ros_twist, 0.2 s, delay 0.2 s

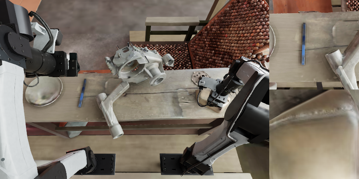R 287 -358 28, 2 8 -100, 88 -48 -2, 77. L 273 244 305, 47 1 -88, 2 -100 0, 98. Camera -7 6 696, 46 1 -89, 0 -100 -1

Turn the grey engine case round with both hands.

right_twist: {linear: {x: 0.002, y: -0.002, z: -0.003}, angular: {x: -0.01, y: -0.02, z: 0.00}}
right_gripper: {position: 0.098}
left_twist: {linear: {x: 0.000, y: 0.000, z: 0.000}, angular: {x: 0.00, y: 0.00, z: 0.00}}
left_gripper: {position: 0.098}
